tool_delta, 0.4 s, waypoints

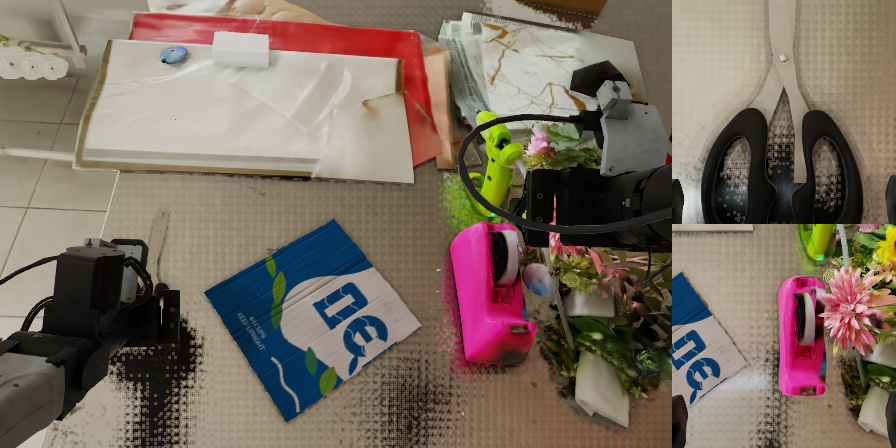R 273 399 273, -1 88 48, 100 1 1, 98. L -216 674 275, -1 80 59, 100 -1 3, 98. Camera 714, 8 84 53, 100 -9 0

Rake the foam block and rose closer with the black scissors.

R500500500 L486498515500496501501
